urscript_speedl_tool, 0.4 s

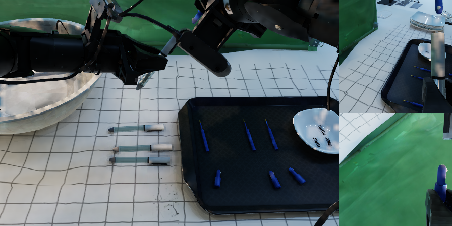R 68 215 433, -18 48 86, -81 -57 15, 10. L -12 299 402, 89 29 34, 39 -9 -92, 13. Camera 518, 2 74 67, 100 -3 0

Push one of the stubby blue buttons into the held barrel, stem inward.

speedl(in_tool([0.043, -0.013, 0.013, 0.00, 0.01, 0.02]), a=5) # right
rq_move(255) # right
speedl(in_tool([0.000, 0.000, 0.000, 0.00, 0.00, 0.00]), a=5) # left
rq_move(255) # left
